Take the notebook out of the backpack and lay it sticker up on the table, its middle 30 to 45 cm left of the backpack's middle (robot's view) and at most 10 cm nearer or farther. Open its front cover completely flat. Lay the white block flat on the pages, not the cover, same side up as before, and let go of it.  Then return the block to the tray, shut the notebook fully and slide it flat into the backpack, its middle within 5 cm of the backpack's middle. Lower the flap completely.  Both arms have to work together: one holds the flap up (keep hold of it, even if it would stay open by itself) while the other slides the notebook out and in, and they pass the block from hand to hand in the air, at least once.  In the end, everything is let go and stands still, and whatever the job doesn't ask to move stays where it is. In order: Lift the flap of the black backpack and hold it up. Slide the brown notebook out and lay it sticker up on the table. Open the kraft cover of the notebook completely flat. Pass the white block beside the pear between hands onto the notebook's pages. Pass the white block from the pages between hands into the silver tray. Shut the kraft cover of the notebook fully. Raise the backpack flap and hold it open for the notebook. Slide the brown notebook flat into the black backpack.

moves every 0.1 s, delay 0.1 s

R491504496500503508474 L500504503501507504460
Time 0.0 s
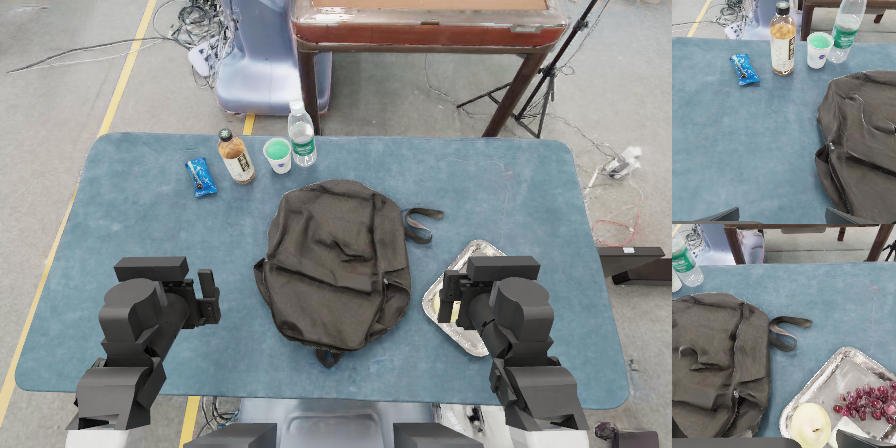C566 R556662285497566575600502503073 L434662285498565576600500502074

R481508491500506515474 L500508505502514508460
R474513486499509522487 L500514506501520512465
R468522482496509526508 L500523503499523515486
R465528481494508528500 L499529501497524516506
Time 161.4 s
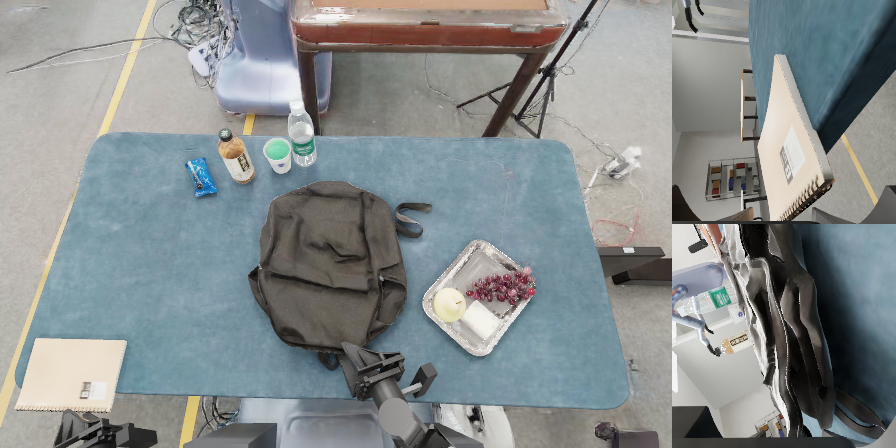C566 R502698262460536584488589456048 L358714230457527586519596480050

R499501508 L491510503496498501500
R499501507 L489508503497498502500
R499500508 L489506504497498504500
R499501510 L489508506496499504500
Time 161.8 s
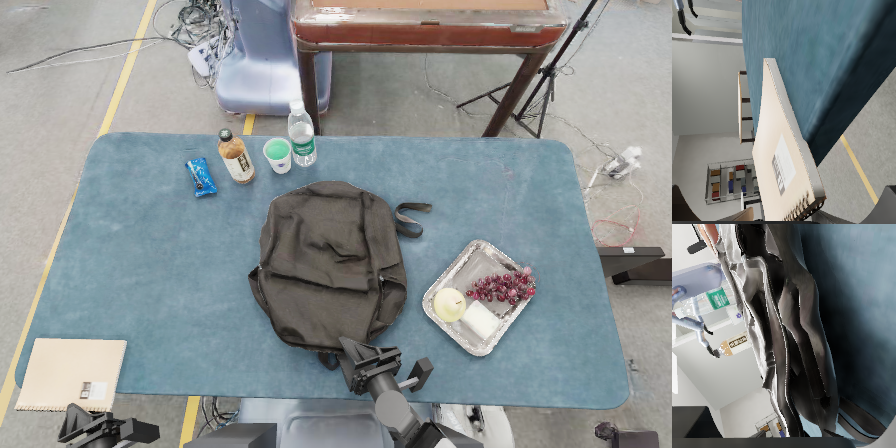C566 R500699265460537584487588455048 L357715233457528586516596477050

R499502510 L490509506496499503500
R499501508 L489507505496499503500
R500501505 L490506503497499503500
R501499503 L491505501497498502500
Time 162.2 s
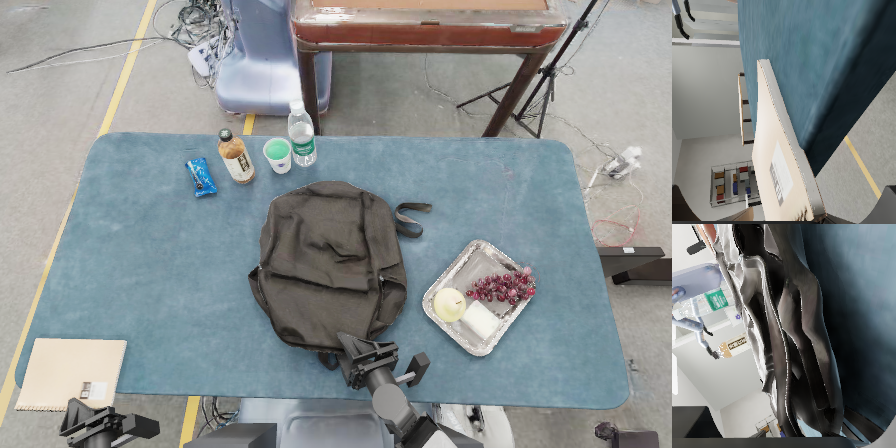C566 R499700267460537584487588455048 L356716235457529586514596475050

R502499503 L493505500
R502499503 L493504500
R502499503 L493504499
R502499502 L494504499
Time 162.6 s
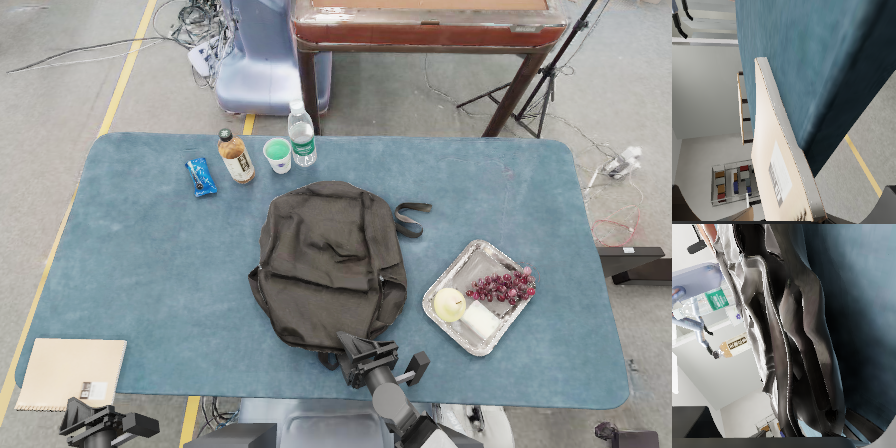C566 R500700267460536584487588455048 L356717235456529585514596475050

L495504500
L497504500
L498502500
hold
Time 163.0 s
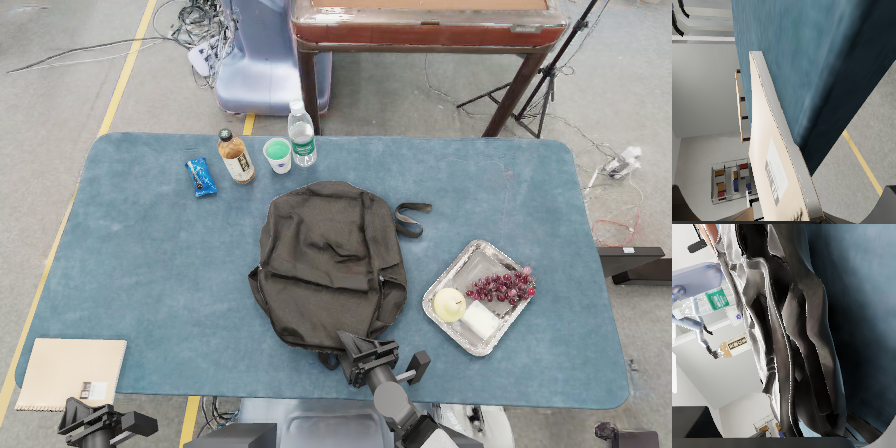C566 R500700267460537584488589456048 L354718235455530584514595473050

hold
hold
R500499500500500501493
R500499500500500501493
R500500500500500500487
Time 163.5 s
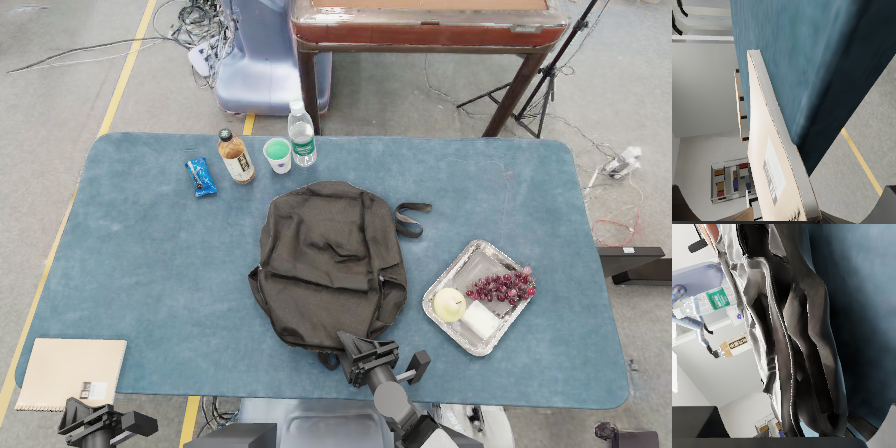C566 R500699268459536584488589456041 L354718235455530584514595473050

R500501500500500500487
R500500500500500500487
R500501500500500500487
R500502499499500500487
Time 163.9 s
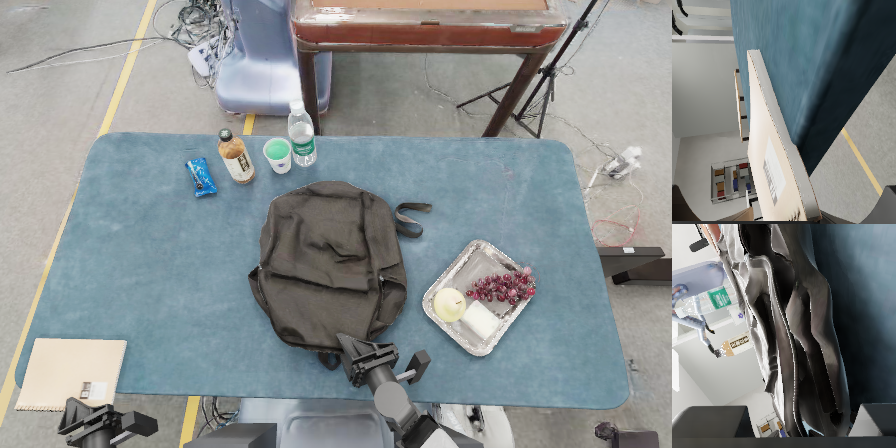C566 R500699268459536584487589456018 L354718235455530584514595473050

R501502499499500500492
R501502499499500500495
R500501500499500501495
R501498500499500501495
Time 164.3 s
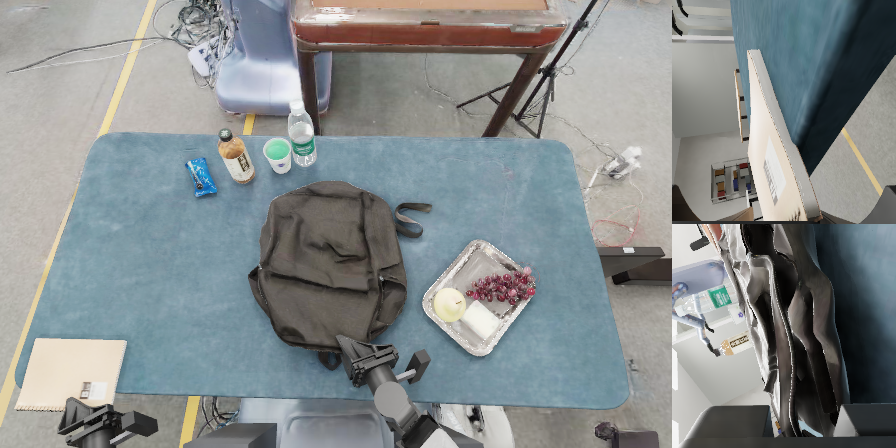C566 R500699268459535584489589457011 L354718235455530584514595473050

R501495501
R502492502
R502488503
R502486503
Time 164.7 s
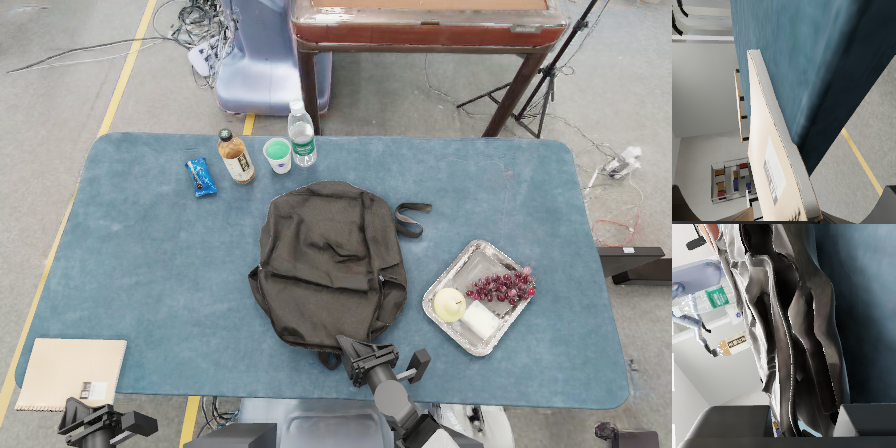C566 R500699268459537583489589455011 L354718235455530584514595473050

R502484504
R504476507497501502490
R505469510493501503490
R505458512491500505490
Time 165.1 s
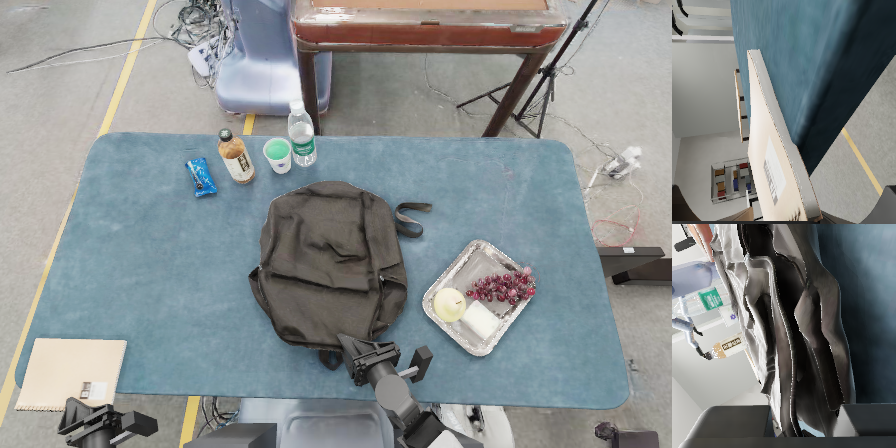C566 R501696269459545580491585448011 L354718235455530584514595473050

R504455513489499506490
R505451516487499507490
R506448519487499507490
R507446522486499507490
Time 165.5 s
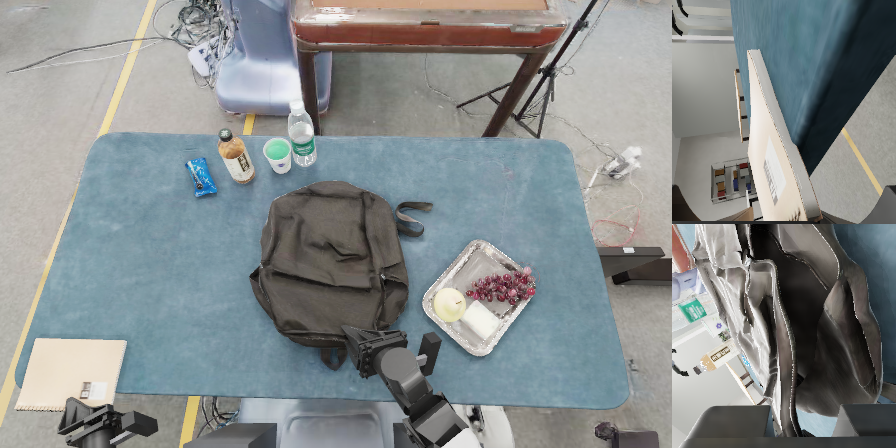C566 R503687272458559569490573432011 L354718235455530584514595473050

R507446524486499507490
R505450527484499507490
R505454527483498506490
R504456528484497506490
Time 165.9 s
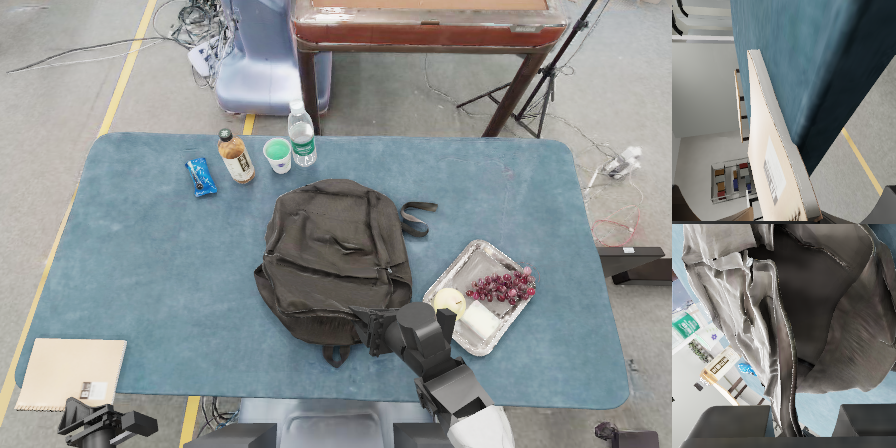C566 R507672280456574552486551415011 L354718235455530584514595473050

R504457530485497506490
R504459531485496506490
R504460531485496506490
R501471521493496505490
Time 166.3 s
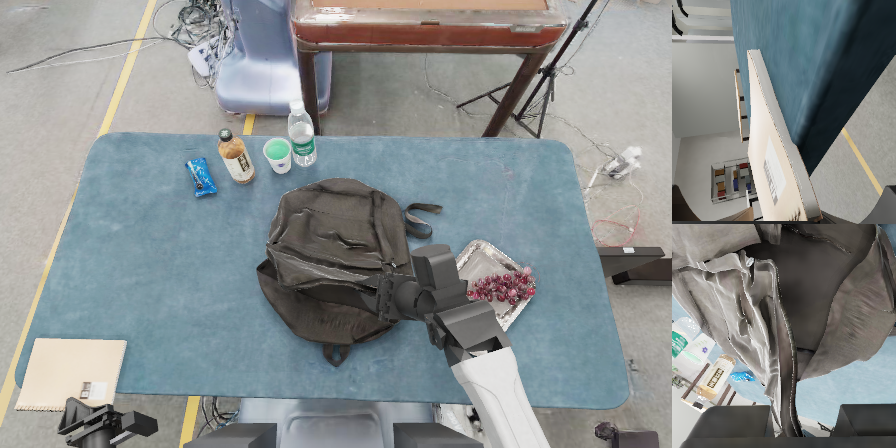C566 R510660290454583532484528405011 L354718235455530584514595473050

R497482511500496504490
R496491502502496502490
R495494499502496502490
R496495499502496502490
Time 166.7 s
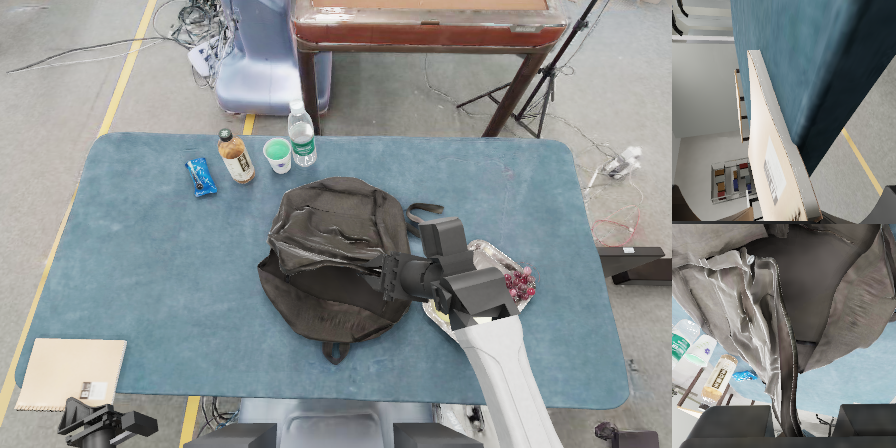C566 R510657293453583531484526405011 L354718235455530584514595473050

R496495499502496502490
R496495499502496502490
R496496499502497501490
R497497499
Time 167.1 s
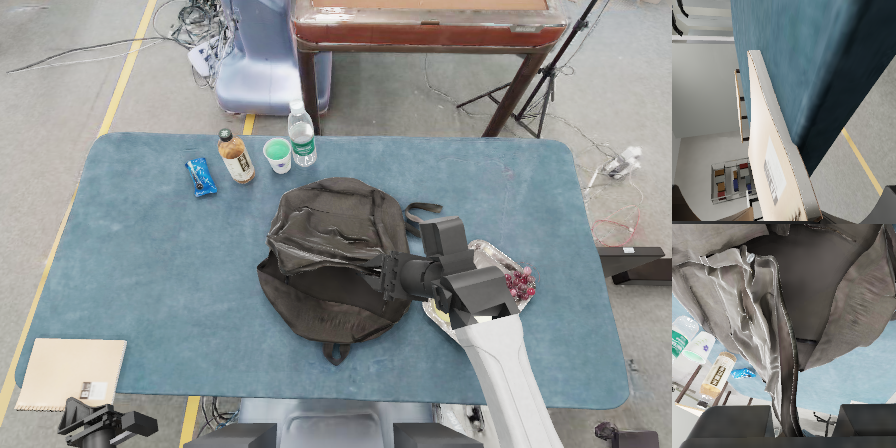C566 R510656293451582530485526405011 L354718235455530584514595473050

R498497499
R498497500
R499497500
R499497500
R499497500
R499497500
R500498500
R500498501
R500498500
R500498500
R501498501
R501498501
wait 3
L500497500501500500460
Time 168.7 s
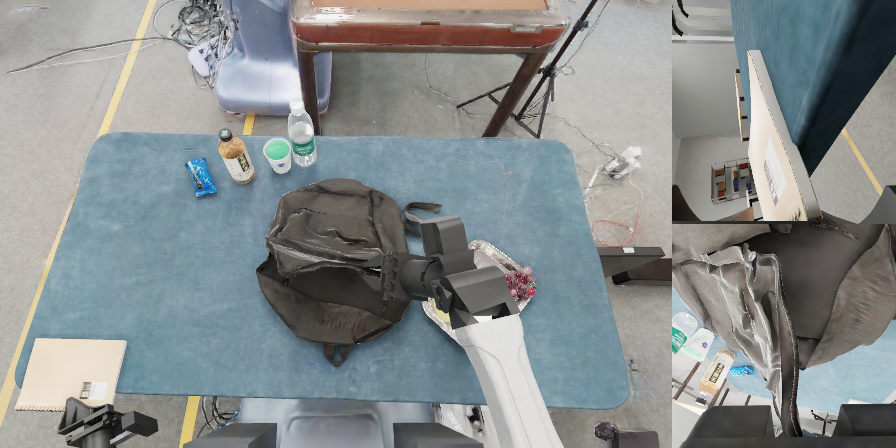C566 R509656293451582530486527405011 L354718235455530584514595473050

L500495500501500500460
L500487501502501502464
L500484500502500501484
L501482499502498500489
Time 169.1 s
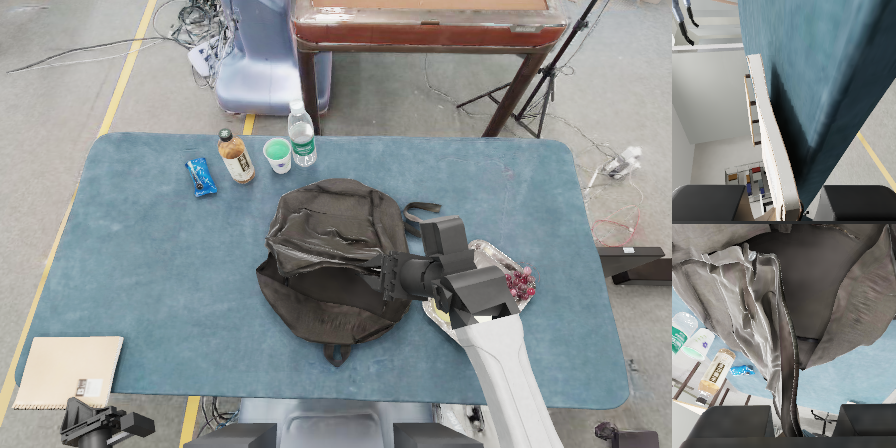C566 R509656293451582530486527405011 L354714236456526586507596474011

L499472500503498502490
L499464503504498500491
L498459506505497497494
L506453520504498500494
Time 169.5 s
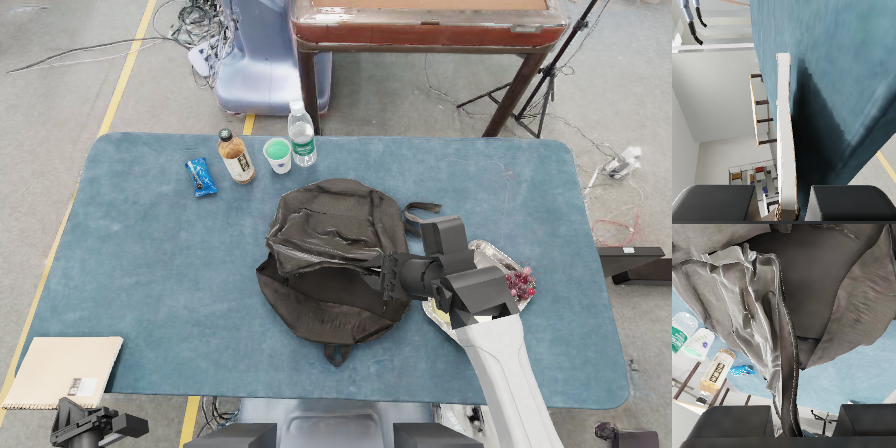C566 R509656293451582530486527405011 L354706237456524587508597477006

L512450531503499502494
L519463534501499503494
L520475530500497503494
L520486525499496502495
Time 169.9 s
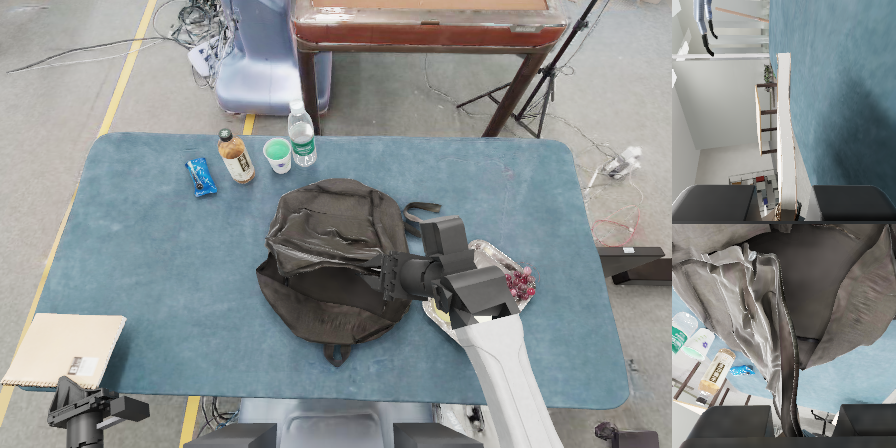C566 R509656293451582530486527405011 L360692250461522590506598479006

L513495512498494500495
L516496509498494500495
L521494511498494501495
L529492517499496503495
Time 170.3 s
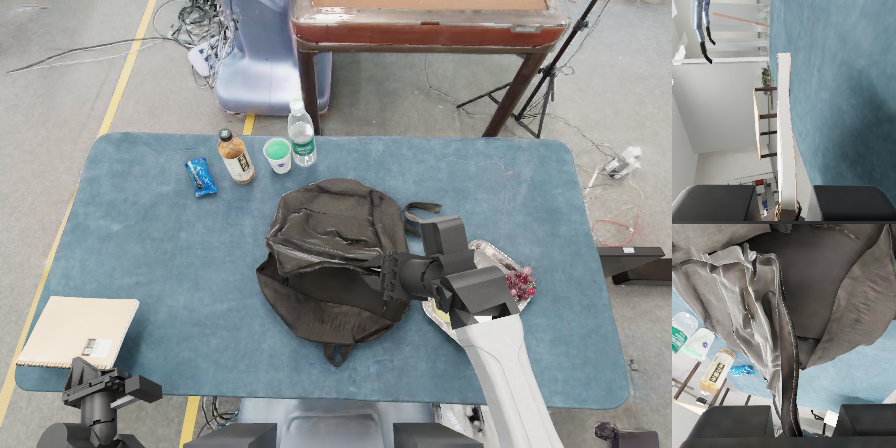C566 R509656293451582530486527405011 L367692257462525589507597476006

L518493509500496503495
L518495506500494502495
L522495506499494502495
L532493512500496502495
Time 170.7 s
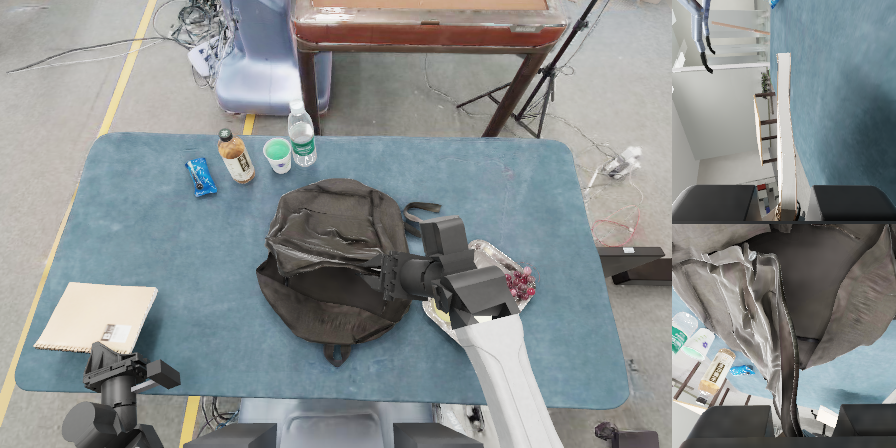C566 R509656293451582530486527405011 L378691265464526590505596474006

L519493505501495503495
L517495501501493503494
L521496500500493503495
L531494505501495503495
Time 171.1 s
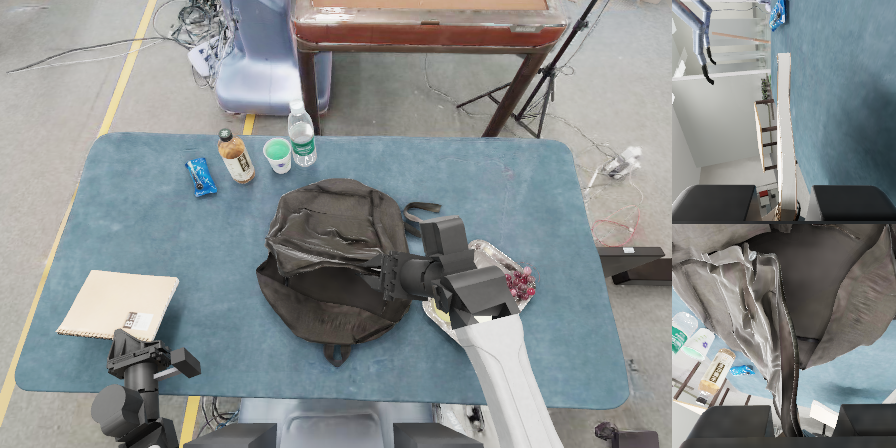C566 R509656293451582530486527405011 L386690270466526590503596473006

L519494500502494502495
L517495496502492502495
L521495496503492503495
L531494499503495503495
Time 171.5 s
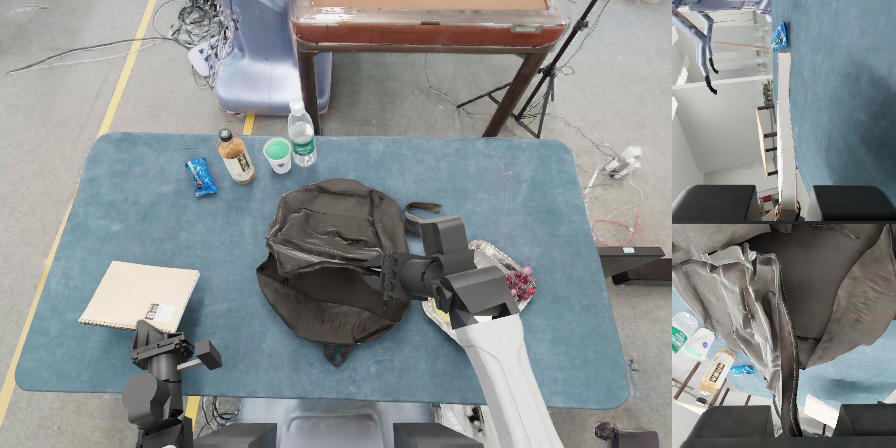C566 R509656293451582530486527405011 L397689275467525591501596473006

L517496495502493502495
L516497492502492502495
L521497492503492502494
L531497494504495502494
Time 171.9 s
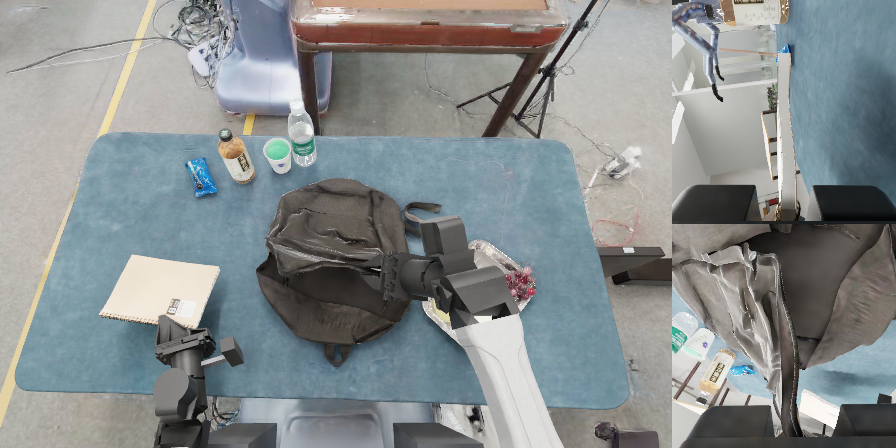C566 R509656293451582530486527405011 L409688277469523592498597475006

L516499492503493501495
L515499489502492501495
L520498488503492501495
L528497490505495501495
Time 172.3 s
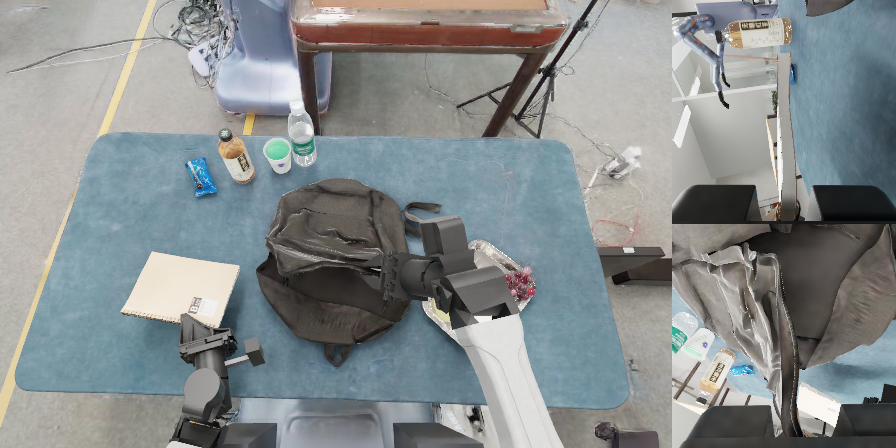C566 R509656293451582530486527405011 L420688277470521593496597477006

L516495491505493501495
L510495489504492501495
L509493490504492500495
L511491492505494499495
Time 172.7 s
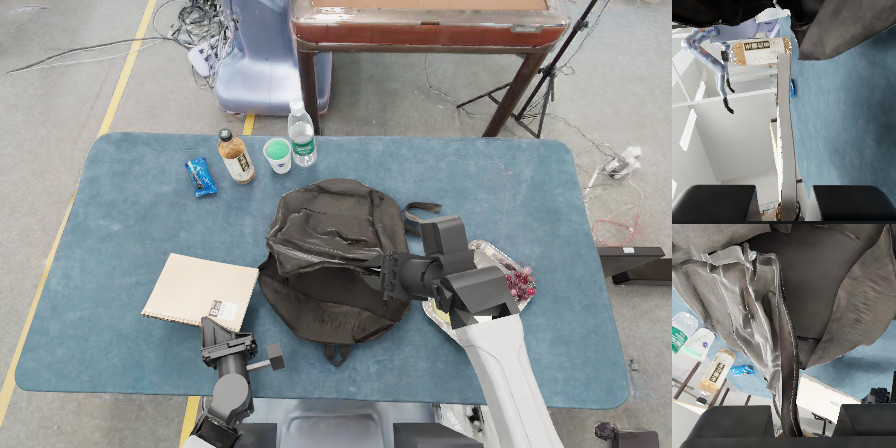C566 R509656293451582530486527405011 L430689276471519594494597478006

L509490494506494499495
L507489496506495499495
L506490496505495499495
L505490497504495499495
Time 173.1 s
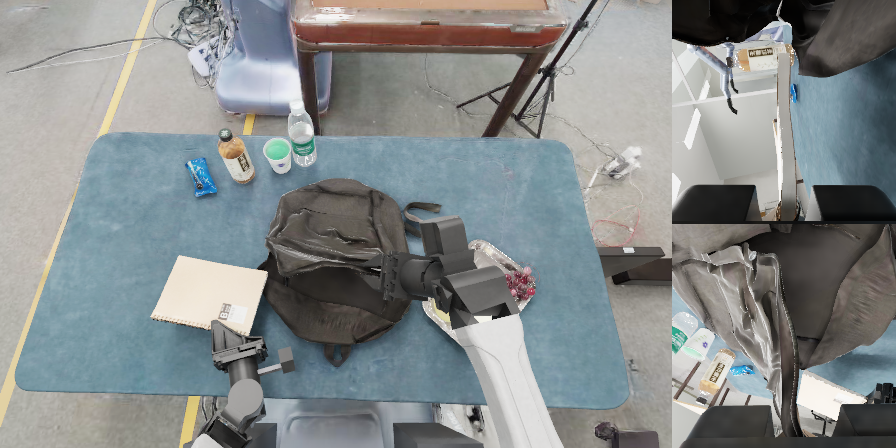C566 R509656293451582530486527405011 L435689274470517594494598480006

L505490497505495499494
L505490498505496499495
L505492497504496499495
L502492498503496499495
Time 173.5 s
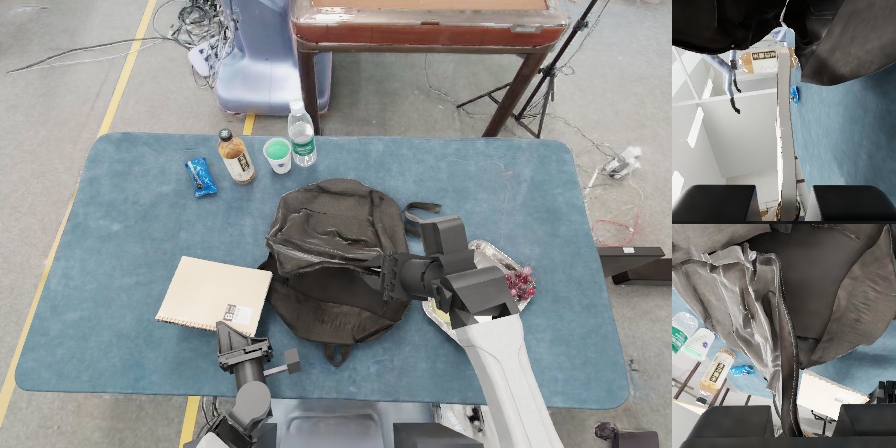C566 R509656293451582530486527405011 L437689274470516594494598482006

L500491499503496498495
L498491499503496499495
L498492499503497499495
L499491499503497499495
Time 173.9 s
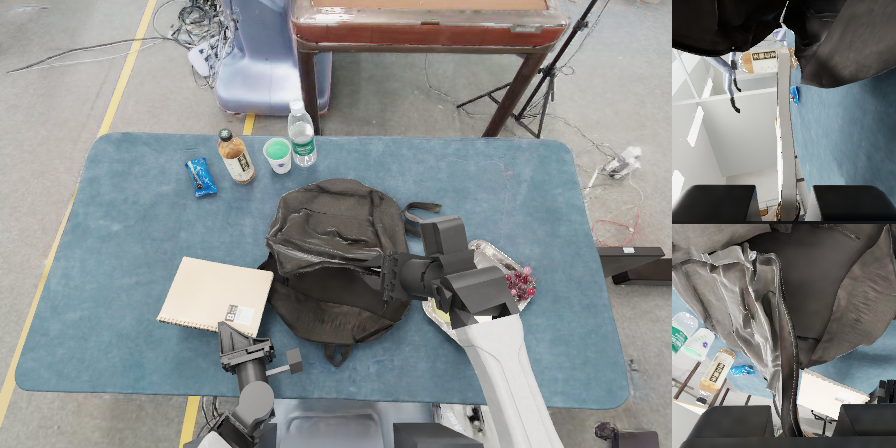C566 R509656293451582530486527405011 L438689274470516594494598482006

L499492499503497499495
L499492499503497499495
L499494499502498499495
L499496499
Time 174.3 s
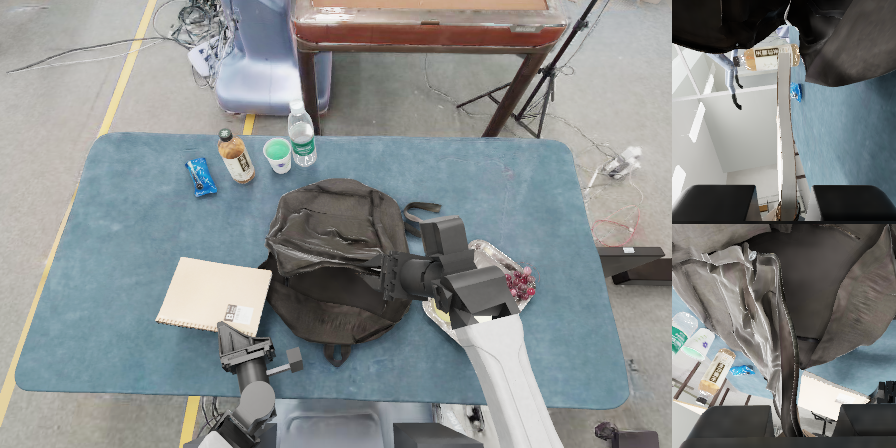C566 R509656293451582530486527405011 L438688273467514593495598483006

L500496500
L500498500
hold
hold
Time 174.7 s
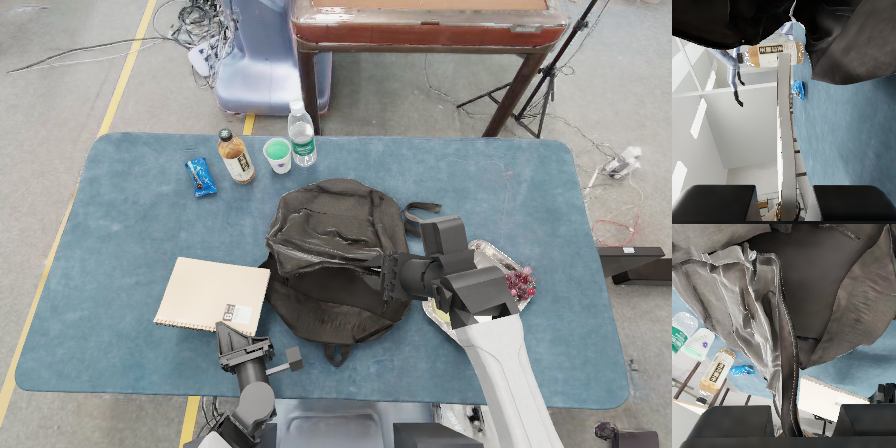C566 R509656293451582530486527405011 L437687273467513593496599484006

hold
L514499493500504499495
L527498486499508498495
L535497480500510496495
L521496486502505496495
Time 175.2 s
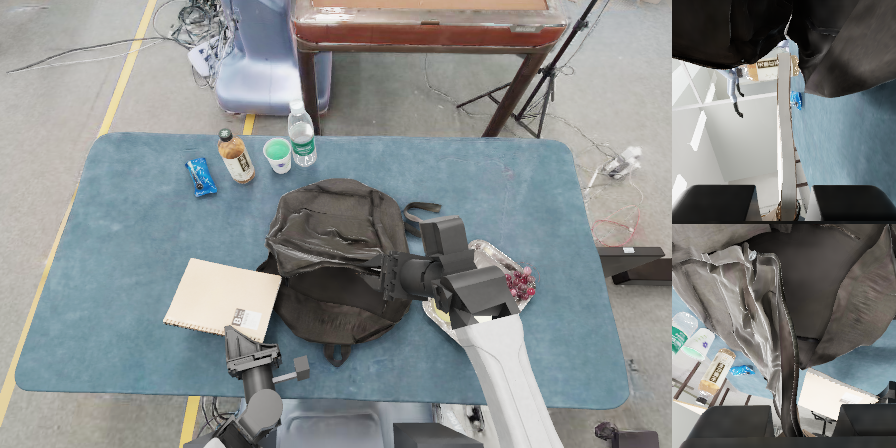C566 R509656293451582530486527405011 L444687270474516595493598482006

L520495486502503495495
L524497483500504497495
L533495480500507495495
L521495487502504494495
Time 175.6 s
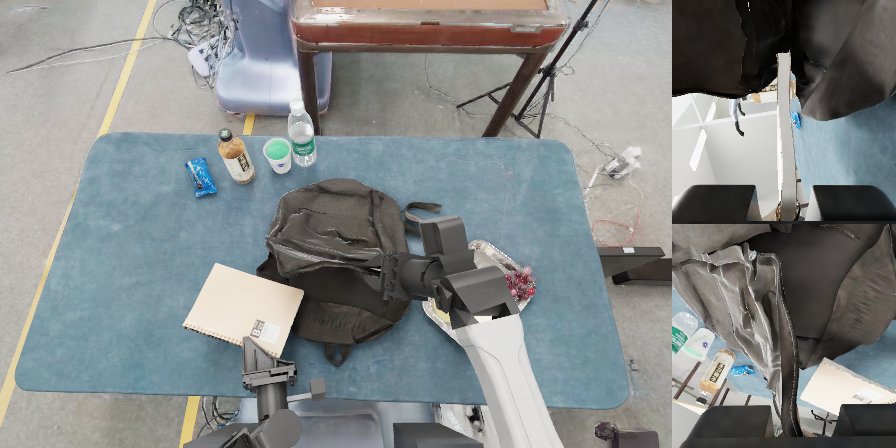C566 R509656293451582530486527405011 L456686264486517597492598481006

L521497489501506492495
L523501489500509494495
L526501490499510495495
L525503495498512495495
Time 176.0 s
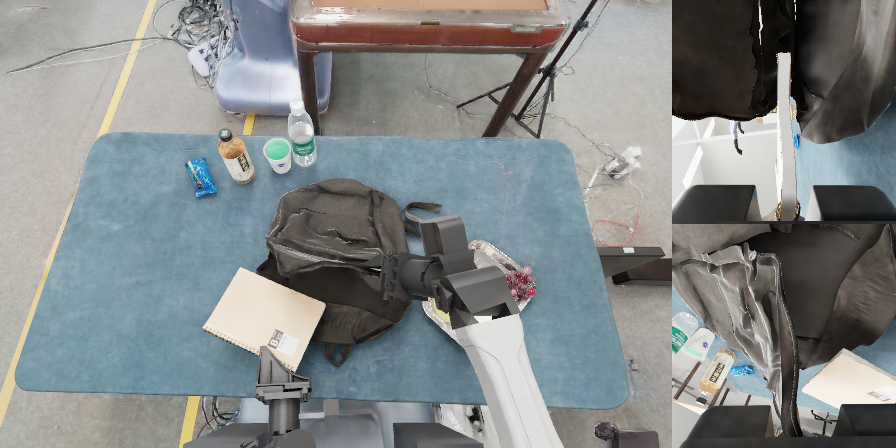C566 R509656293451582530486527405011 L464685261497517598497598483006

L523504498498514495495
L523506499497515496495
L517508499497512499495
L514511499497511502495
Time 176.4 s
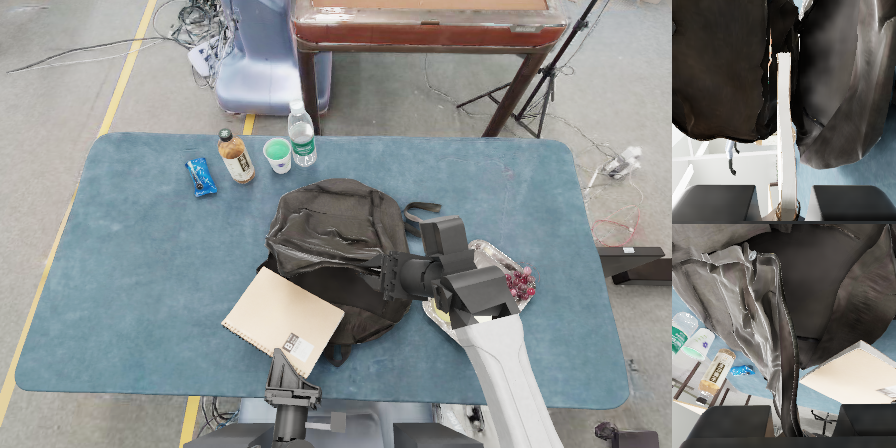C566 R509656293451582530486527405011 L470685260507518598502598482006

L512510499498511502495
L511512498497511503495
L510514498497511504495
L509515497497511504495
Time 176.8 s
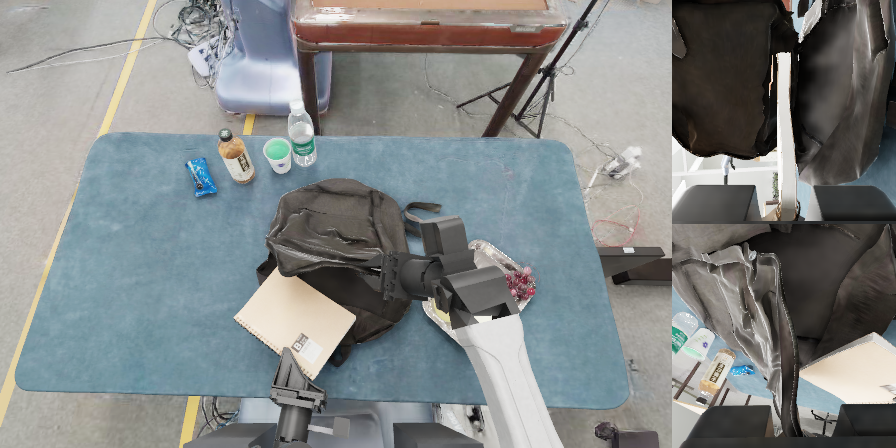C566 R509656293451582530486527405011 L474684261516518597504598481006

L508515497497511504495
L506515497498509504495
L503513498498507504495
L500512498498505505495
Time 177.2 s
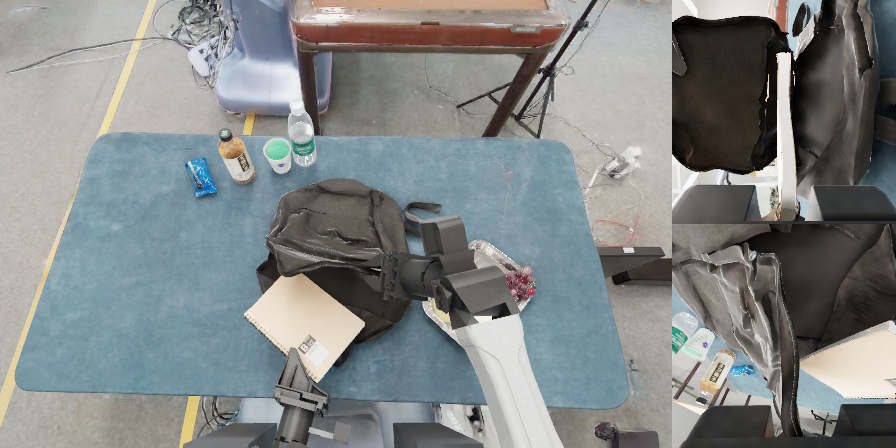C566 R509656293451582530486527405011 L477685261524518595504598480006

L498513498498503506495
L496512498498502506495
L496512498499502505495
L496510499499502504495
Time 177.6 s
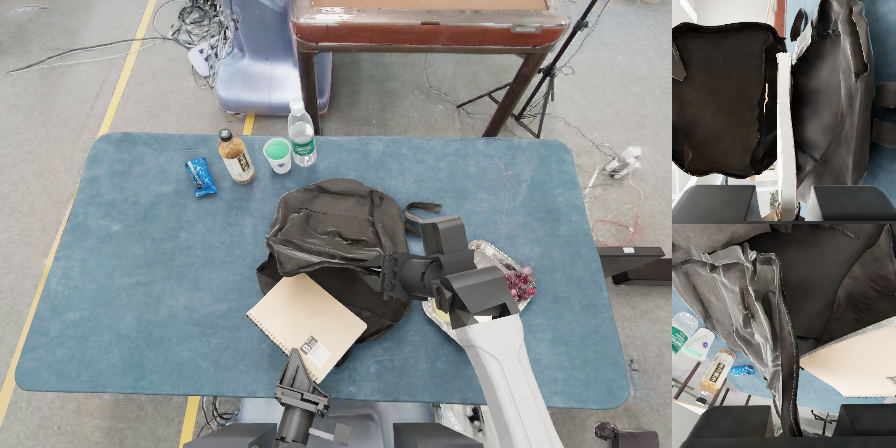C566 R509656293451582530486527405011 L477687260526520595501598479006

L498507500499501503495
L500503501
hold
hold
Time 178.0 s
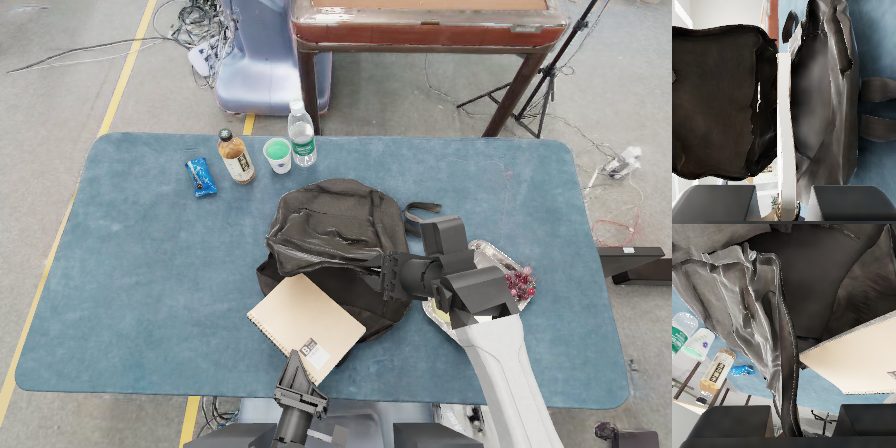C566 R509656293451582530486527405011 L477688260527521594499598479006

hold
hold
hold
hold
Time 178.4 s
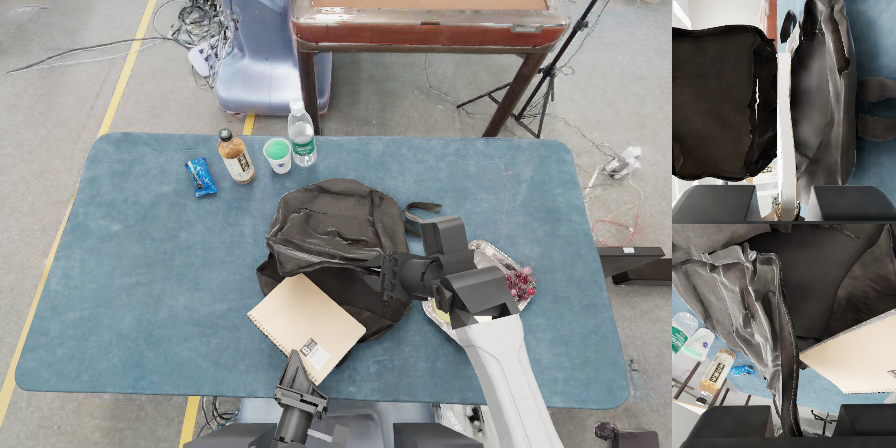C566 R509656293451582530486527405011 L477689260527521594498598478006

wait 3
L506505512500505499495
L513511524499510499495
L515514524499512501495
L520519524498516503495
L525518527498518502495
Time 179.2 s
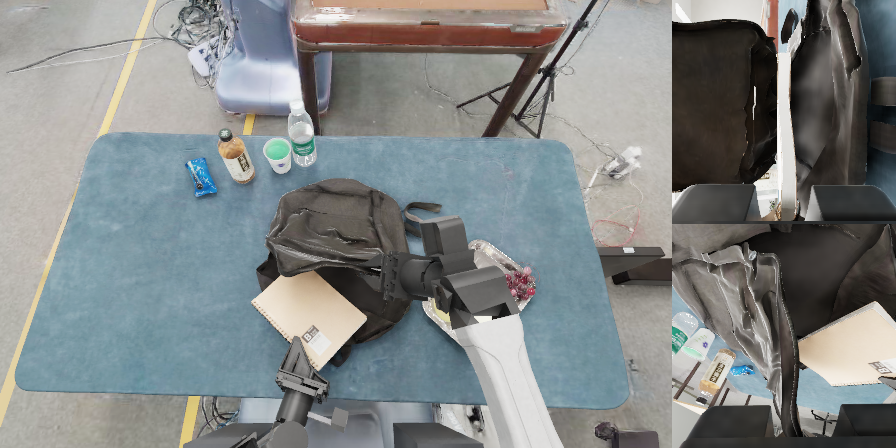C566 R509656293451582530486527405011 L478691268530521593500598478006

L521514520498515502495
L524508521500516502495
L526501526502516499494
L525503531502515501494
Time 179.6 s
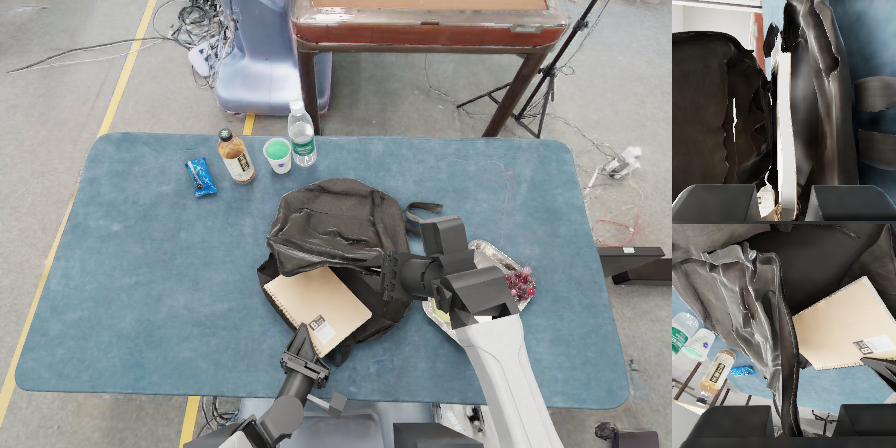C566 R509656293451582530486527405011 L482698277541524588494597476006

L523504530502514502494
L522503528502514502494
L521498527503514501494
L521493525503514500494
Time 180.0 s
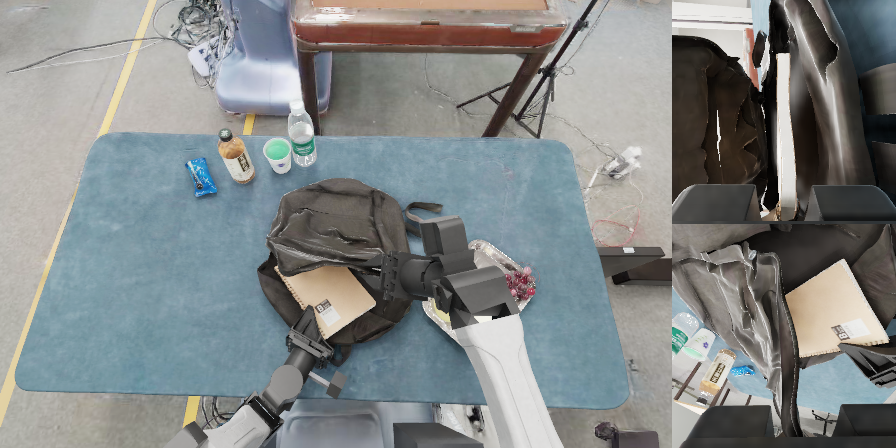C566 R509656293451582530486527405011 L484702287547527584487596476006

L520493522503513500494
L517493514502511500494
L516493513502510500494
L514493513502509499494
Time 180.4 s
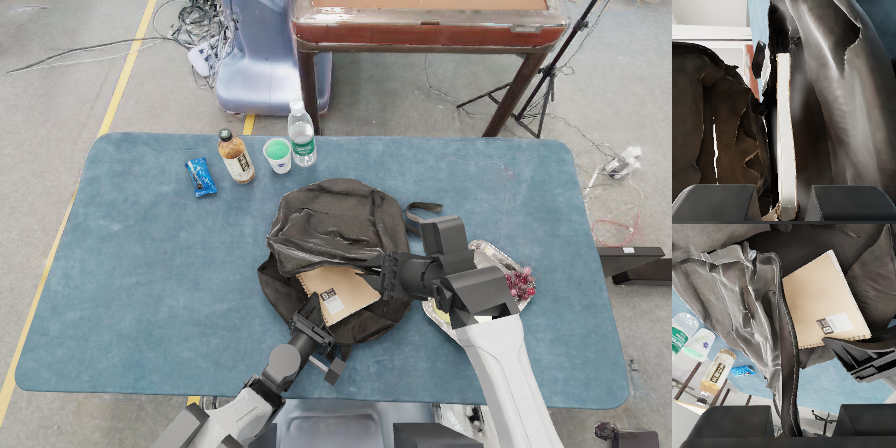C566 R509656293451582530486527405011 L487702292554528579484596477006

L513494514502508499494
L511493509502506499494
L510494508501506499495
L510494509501506499495
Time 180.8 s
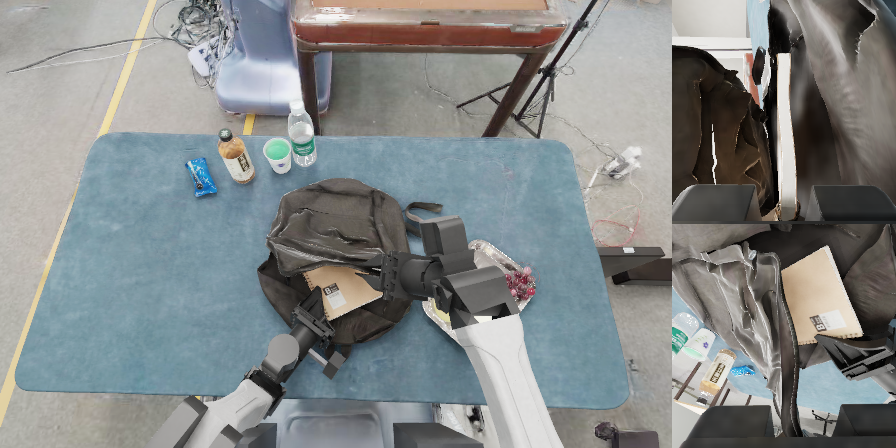C566 R509656293451582530486527405011 L488702295557528577483596478006

L510494511501506499495
L510495510501506499495
L510495509501506499495
L509495506501505499495
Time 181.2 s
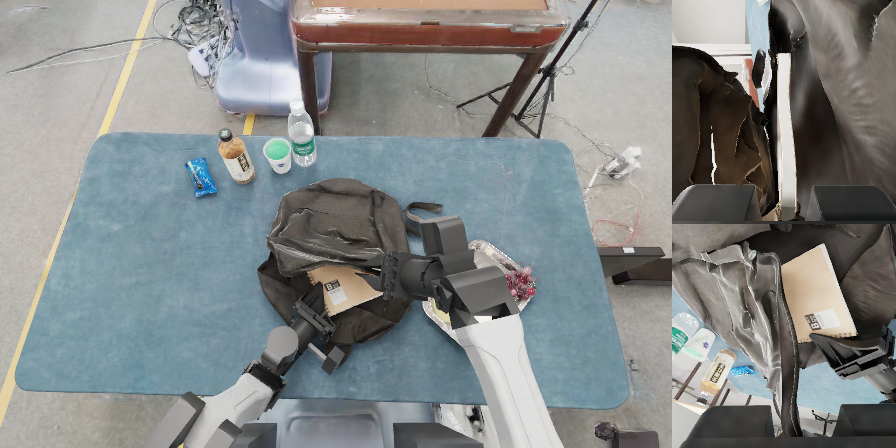C566 R509656293451582530486527405011 L489702298559529575482596478006

L508495504501504499495
L507495503501503499495
L507495502501503499495
L506495502501503498495
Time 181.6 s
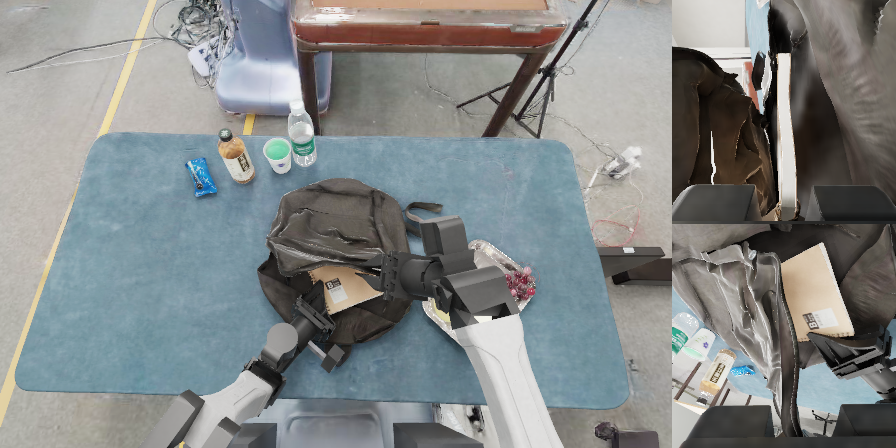C566 R509656293451582530486527405011 L489702299560529574481596478006

L506495502501503498495
L505496502
L504496502
L502496502
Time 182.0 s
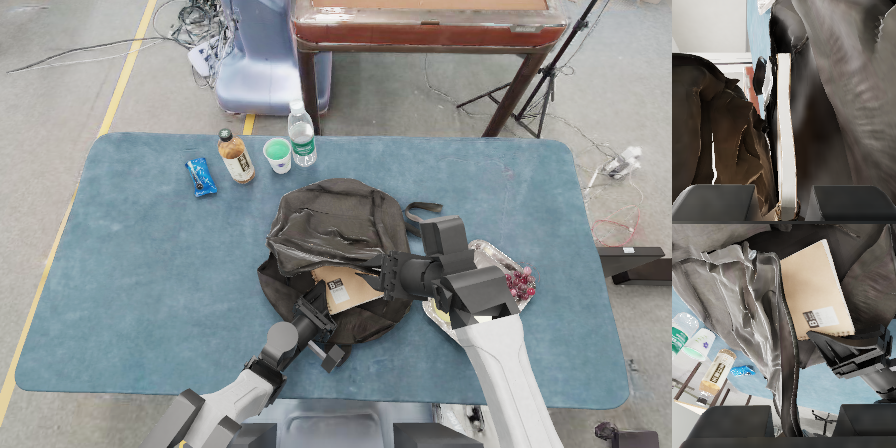C566 R509656293451582530486527405011 L490702299563529573481596478006

L500497502
L500498501
L499498501
L499498501
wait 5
L500500504500501500495
L500501506500503500495
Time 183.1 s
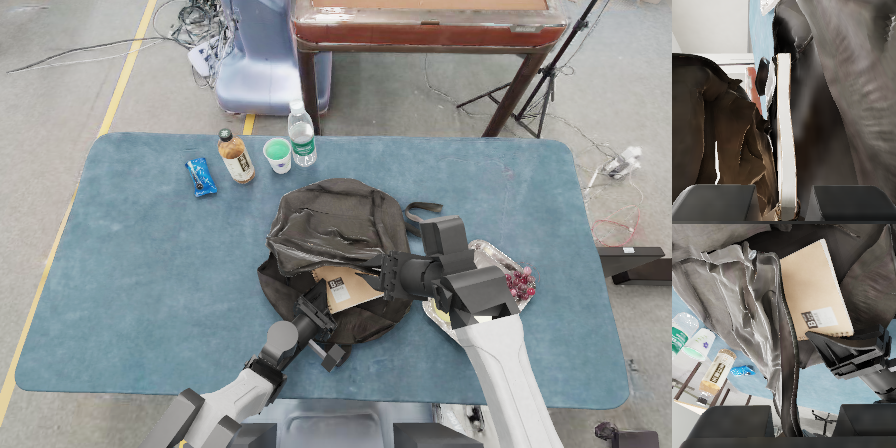C566 R509656293451582530486527405011 L491701299563528573482596479006

L500502508500504500495
L501505506499505501495
L502506505499506501495
L503505505500507501495
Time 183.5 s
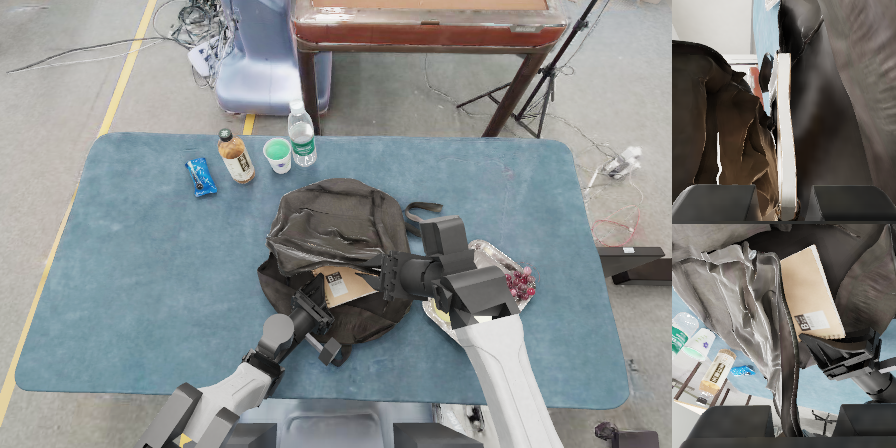C566 R509656293451582530486527405011 L489701303565526572483596480006

L503506502500506502495
L504505499500505502495
L505504497500504502495
L504504497500503502495
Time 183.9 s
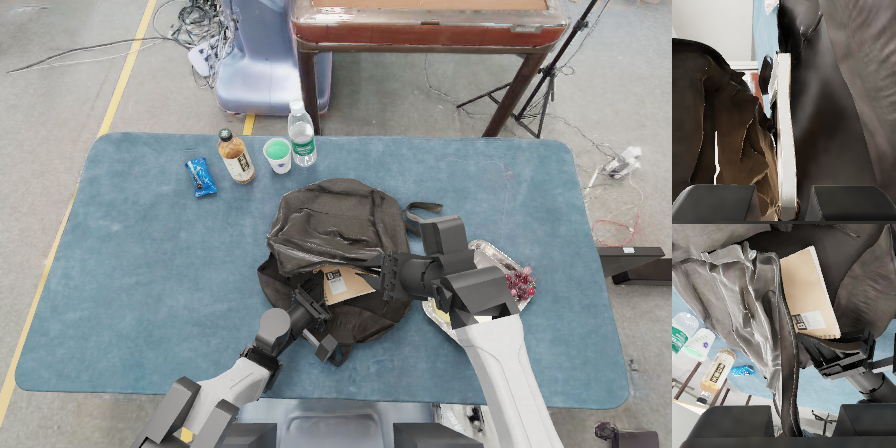C566 R509656293451582530486527405011 L489701304567526570483596480006

L503504498
L502504498
L502504498
L501503498
